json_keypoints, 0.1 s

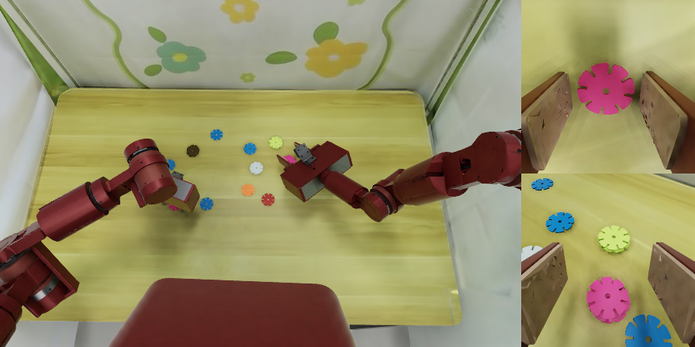R 533 -66 51, 64 53 -56, 64 -77 0, 46. L 411 210 13, 0 0 -100, -35 -94 0, 39. Camera 120 -11 930, 38 1 -93, 4 -100 0
{"right": {"points": [457.1, -129.6, 118.9, 512.1, -40.9, 51.1, 554.5, -91.8, 51.3]}, "left": {"points": [410.8, 209.8, 132.6, 400.4, 182.0, 12.6, 420.7, 237.2, 12.5]}}

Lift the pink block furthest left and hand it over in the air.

{"right": {"points": [454.2, -129.8, 115.1, 508.3, -40.9, 46.5, 551.4, -92.5, 46.7]}, "left": {"points": [411.2, 209.8, 130.5, 403.1, 188.9, 10.5, 418.5, 230.5, 10.5]}}
